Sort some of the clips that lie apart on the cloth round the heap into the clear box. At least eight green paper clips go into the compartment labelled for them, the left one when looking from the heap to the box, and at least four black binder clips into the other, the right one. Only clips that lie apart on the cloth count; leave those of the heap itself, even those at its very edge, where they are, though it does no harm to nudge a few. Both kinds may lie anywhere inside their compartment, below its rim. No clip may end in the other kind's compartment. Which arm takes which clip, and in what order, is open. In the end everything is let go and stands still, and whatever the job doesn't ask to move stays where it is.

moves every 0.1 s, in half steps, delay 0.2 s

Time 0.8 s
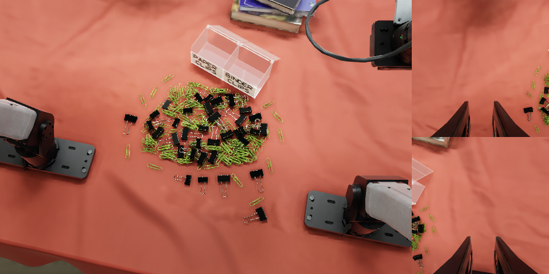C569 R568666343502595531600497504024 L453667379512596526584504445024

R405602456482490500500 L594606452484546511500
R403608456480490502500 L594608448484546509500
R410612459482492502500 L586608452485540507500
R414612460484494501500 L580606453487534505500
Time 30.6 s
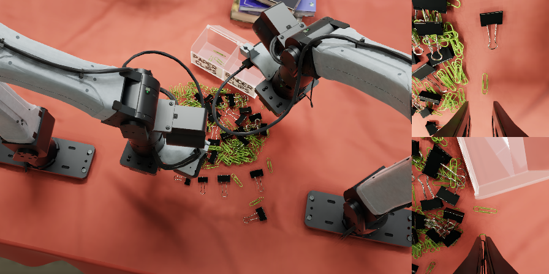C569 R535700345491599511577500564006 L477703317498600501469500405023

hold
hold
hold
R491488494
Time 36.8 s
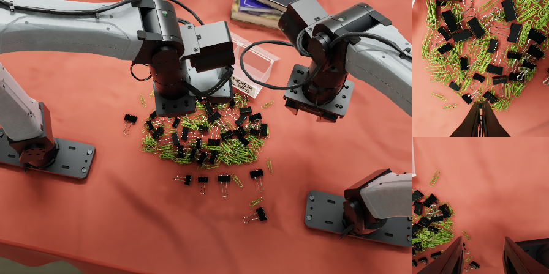C569 R548687333501600499593499464041 L493690347506600505534502406005

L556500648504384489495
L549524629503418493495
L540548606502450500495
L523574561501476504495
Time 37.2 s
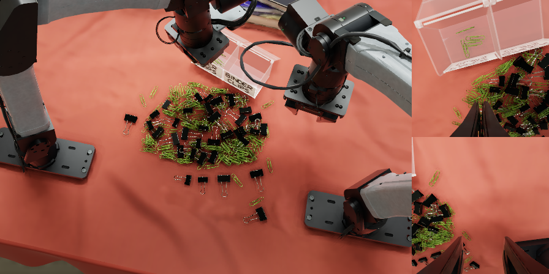C569 R548687333501600499593499464041 L502688368509599510575500434005

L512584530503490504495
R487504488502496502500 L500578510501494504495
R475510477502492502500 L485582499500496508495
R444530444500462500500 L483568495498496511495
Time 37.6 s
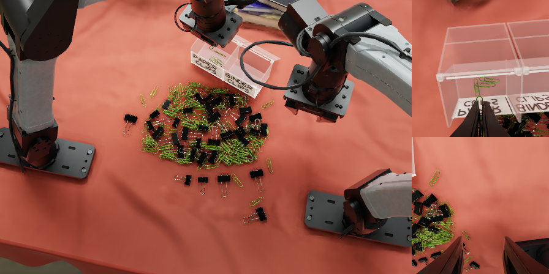C569 R547687333501600499593499464041 L508697377511599512580498440005

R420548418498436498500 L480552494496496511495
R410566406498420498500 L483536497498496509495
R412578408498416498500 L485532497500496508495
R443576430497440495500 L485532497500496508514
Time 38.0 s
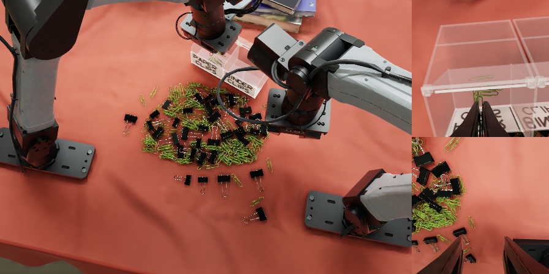C569 R532693319498600501600502501041 L507701376510599512580499440005

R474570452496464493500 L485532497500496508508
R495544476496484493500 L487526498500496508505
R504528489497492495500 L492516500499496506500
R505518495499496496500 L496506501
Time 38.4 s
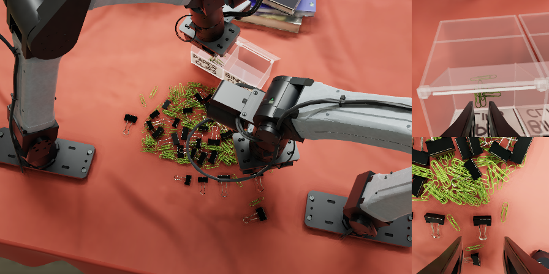C569 R526701312499600500598501520041 L506704376508599511581500441014

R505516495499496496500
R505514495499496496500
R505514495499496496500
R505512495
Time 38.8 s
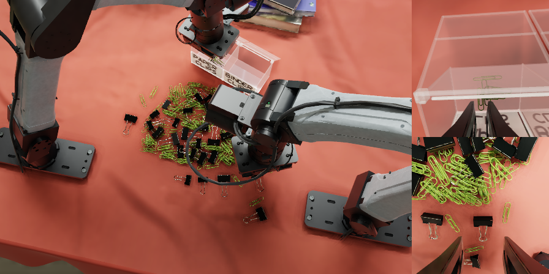C569 R526702312500600500598500521041 L505705376506599512582502442014

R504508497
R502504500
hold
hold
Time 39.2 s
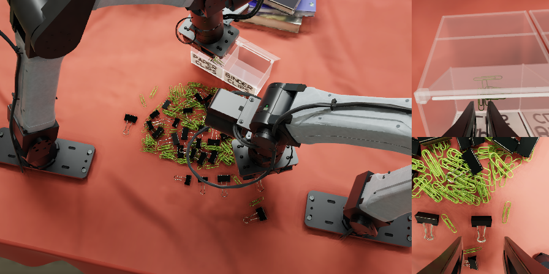C569 R526703312501600499598499522041 L505705376506599512582502442014

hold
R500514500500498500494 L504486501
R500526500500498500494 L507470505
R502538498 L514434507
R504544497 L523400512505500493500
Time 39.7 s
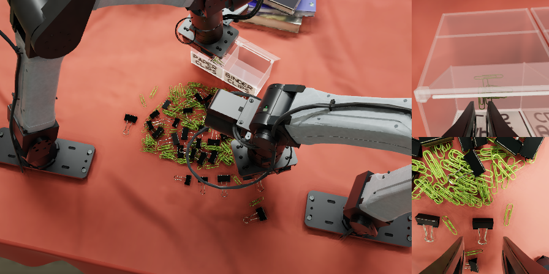C569 R526706312500600499597500523036 L504704375503599510582503442014

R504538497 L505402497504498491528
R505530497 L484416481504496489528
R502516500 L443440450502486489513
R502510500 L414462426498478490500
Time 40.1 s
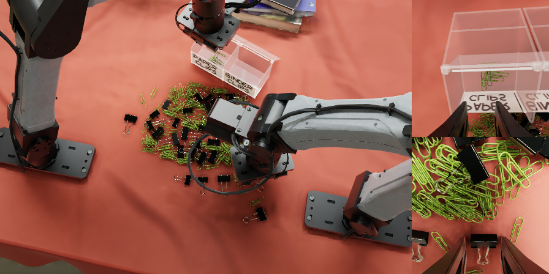C569 R526711311501600499597500523036 L503695375501600509582504443041

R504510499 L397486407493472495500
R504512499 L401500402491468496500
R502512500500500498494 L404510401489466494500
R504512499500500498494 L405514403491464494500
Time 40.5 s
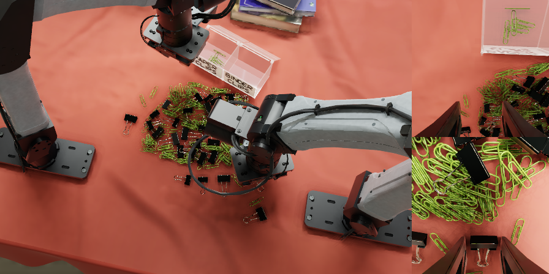C569 R526711311501600499597500524035 L484693361497600506588505453041

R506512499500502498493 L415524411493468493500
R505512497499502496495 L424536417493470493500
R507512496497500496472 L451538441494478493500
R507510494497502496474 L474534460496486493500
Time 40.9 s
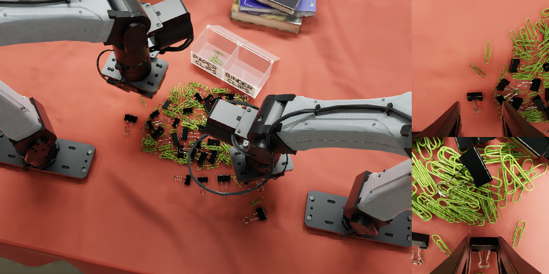C569 R526711312500600500597500524025 L465700345495600501595505468041

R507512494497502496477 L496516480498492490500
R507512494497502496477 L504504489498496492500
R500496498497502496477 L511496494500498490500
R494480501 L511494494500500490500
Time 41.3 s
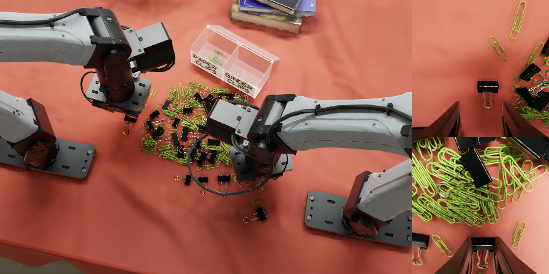C569 R526711312500600500597500524024 L462703342494600499596505473041

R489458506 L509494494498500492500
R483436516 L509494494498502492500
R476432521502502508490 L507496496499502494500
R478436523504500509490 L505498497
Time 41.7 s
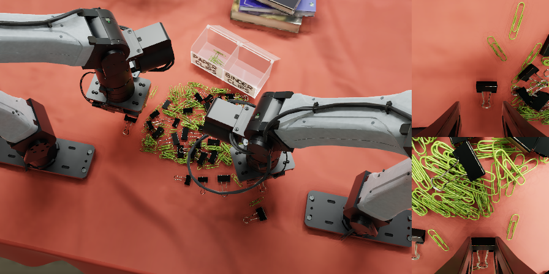C569 R527708311505600498597496524024 L462703342496600500596504473041

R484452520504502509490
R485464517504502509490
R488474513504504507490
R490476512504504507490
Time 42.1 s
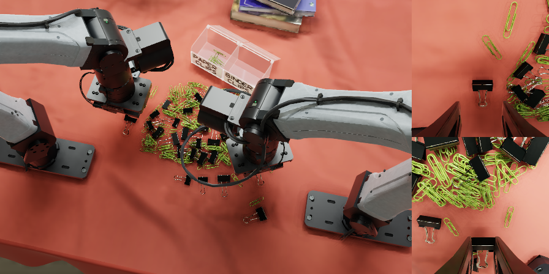C569 R525703313504600498597496525024 L463703341498600499596502473041

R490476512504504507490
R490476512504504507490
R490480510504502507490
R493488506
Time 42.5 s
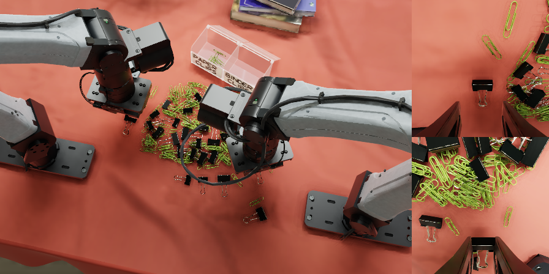C569 R525701314503600499597498525024 L463703341498600499596502473041

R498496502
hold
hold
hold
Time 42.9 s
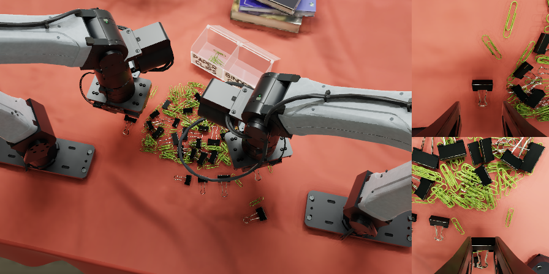C569 R524700315501600500597499524024 L463703341498600499596502473041

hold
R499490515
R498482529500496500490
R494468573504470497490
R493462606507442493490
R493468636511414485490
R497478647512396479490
